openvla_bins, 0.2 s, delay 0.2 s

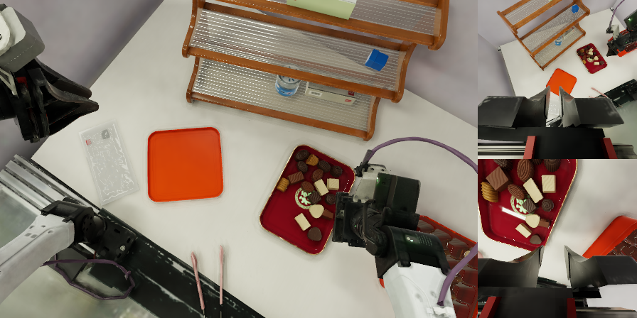R 237 152 669, 3 -4 100, 100 8 -2, 44. L -214 -84 427, 72 -34 60, 56 79 -23, 20. Camera 762, 1 -27 -96

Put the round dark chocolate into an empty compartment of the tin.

120 131 131 129 122 109 131 128 128 128 128 128 128 58
